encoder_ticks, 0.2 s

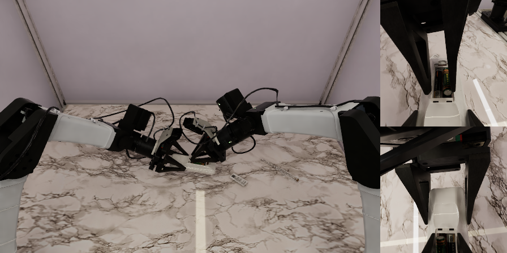R joints 38 117 87 -26 -39 -28, 329 -14 123, -4 76 -65, 97 -11 -19, 23. L joints -33 121 75 0 57 39, 330 21 100, -13 -91 -39, -99 13 3, 51. Camera -170 -6 676, 75 1 -66, 1 -100 0
2484,3383,3035,1758,1607,1726,23,1667,3427,2896,2049,2694,2493,51

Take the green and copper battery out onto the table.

2483,3383,3038,1746,1610,1724,22,1667,3425,2894,2064,2694,2489,9
